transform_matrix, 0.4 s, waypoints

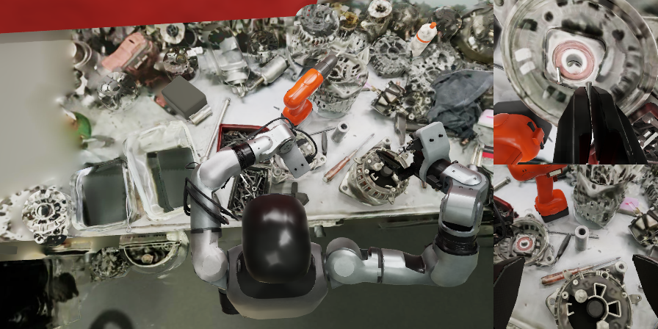R 246 -274 285, 72 33 -61, 40 -92 -3, 82. L 311 -61 68, 10 -19 -98, -48 85 -22, 3. Camera 1 59 958, 30 -1 -95, -3 -100 0
right matrix: 0.571 0.397 0.719 0.246 0.218 -0.917 0.333 -0.274 0.792 -0.033 -0.610 0.285; gripper: 0.082
left matrix: -0.873 -0.477 0.101 0.311 -0.488 0.852 -0.193 -0.061 0.006 -0.217 -0.976 0.068; gripper: 0.003

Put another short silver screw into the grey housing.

right matrix: 0.571 0.398 0.719 0.246 0.219 -0.917 0.334 -0.274 0.792 -0.033 -0.610 0.285
left matrix: -0.864 -0.487 0.132 0.324 -0.504 0.843 -0.187 -0.063 -0.020 -0.228 -0.973 0.040; gripper: 0.000
